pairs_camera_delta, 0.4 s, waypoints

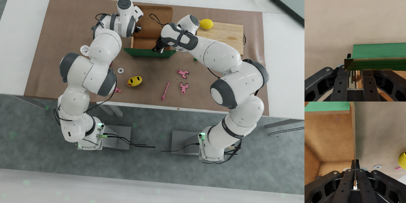R 13 -333 1212, -58 21 79, -6 95 -30, 4. L -133 -461 1268, 1 6 100, 100 9 -1, 17. Camera 1182, 1 -26 -97

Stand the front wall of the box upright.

R: position x=+2 y=+9 z=+10 rotation rx=-0.5 ry=+0.8 rz=-0.5 grip=-4 | L: position x=+1 y=-1 z=-3 rotation rx=+0.3 ry=-0.1 rz=+0.1 grip=+13
